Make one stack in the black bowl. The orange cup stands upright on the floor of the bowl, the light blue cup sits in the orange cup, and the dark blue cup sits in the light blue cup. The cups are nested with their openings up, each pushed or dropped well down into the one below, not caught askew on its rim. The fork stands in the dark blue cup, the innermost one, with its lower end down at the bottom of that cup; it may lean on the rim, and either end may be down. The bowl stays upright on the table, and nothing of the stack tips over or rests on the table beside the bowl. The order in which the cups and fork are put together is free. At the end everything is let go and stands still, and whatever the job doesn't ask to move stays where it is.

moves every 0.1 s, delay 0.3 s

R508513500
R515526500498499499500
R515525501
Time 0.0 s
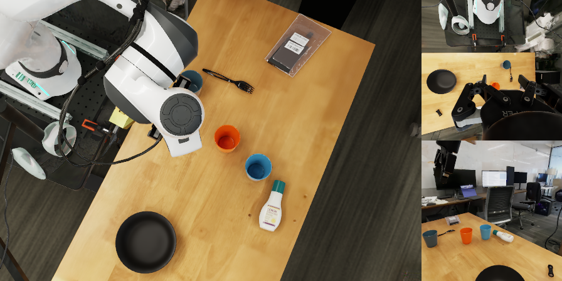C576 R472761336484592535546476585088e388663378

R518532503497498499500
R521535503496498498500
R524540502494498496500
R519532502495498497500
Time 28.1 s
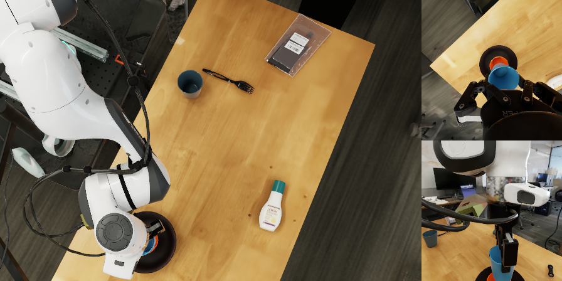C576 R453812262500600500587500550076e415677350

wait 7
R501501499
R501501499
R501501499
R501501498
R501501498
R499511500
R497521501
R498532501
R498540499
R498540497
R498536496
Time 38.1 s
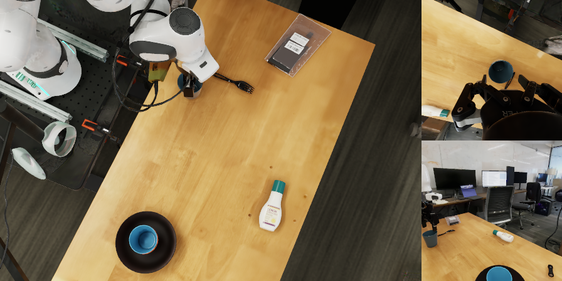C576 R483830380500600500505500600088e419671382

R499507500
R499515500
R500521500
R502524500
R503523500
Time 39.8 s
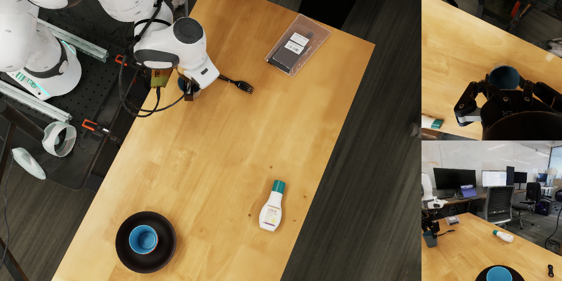C576 R483841380498600500504500600076e430677381

hold
R498502500
R498502500
R497491500
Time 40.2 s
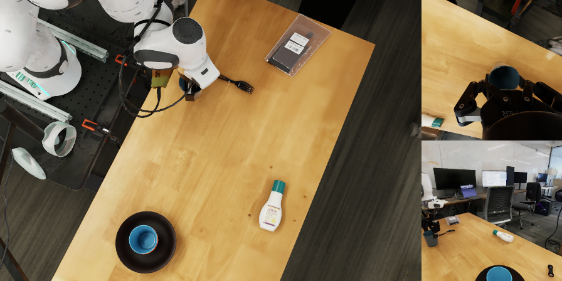C576 R484841380500600500505500600076e430677381

R497481500
R496463495500500500490
R494445490500501500490
R486436470500506501490
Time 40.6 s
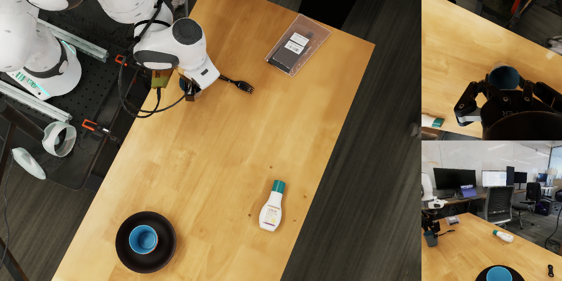C576 R484841380500600500505500600076e430677381

R478434454500510501490
R473447447500512501490
R472462447500512501490
R472475453501512501490
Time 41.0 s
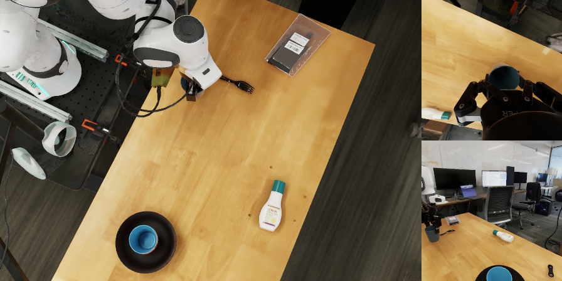C576 R485831375500600500509500600076e422672380

R477484468501509501490
R480487469502509501490
R481487468502510501490
R480485462502511501490
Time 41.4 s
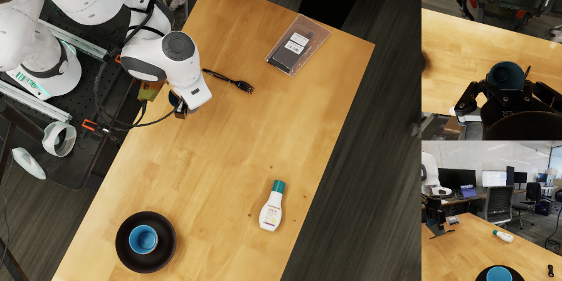C576 R480821358501600499523501597075e409667377

R483485468501509501490
R484484467502509501490
R485484466502509501490
R485483461502511501490
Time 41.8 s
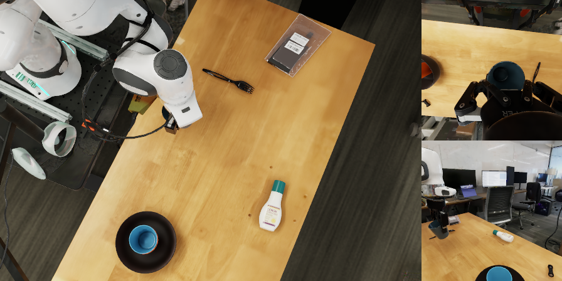C576 R476820347501600499534501594074e407667375

R488485467502509500490
R488484466502509500490
R488485466502510500490
R487484462502511501490
